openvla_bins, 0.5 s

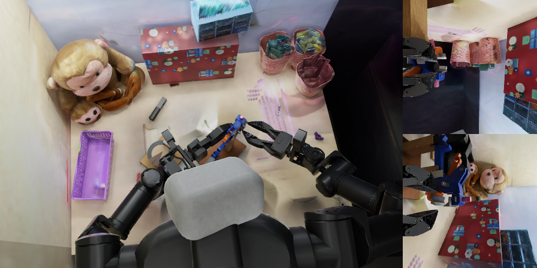R 167 -21 1220, -81 -44 38, 56 -76 32, 33. L 94 -24 1205, 78 -60 16, -5 -32 -95, 20. Camera 1266, -2 -35 -93

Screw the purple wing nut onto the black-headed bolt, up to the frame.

128 128 128 128 128 128 92 129 127 128 116 119 131 0
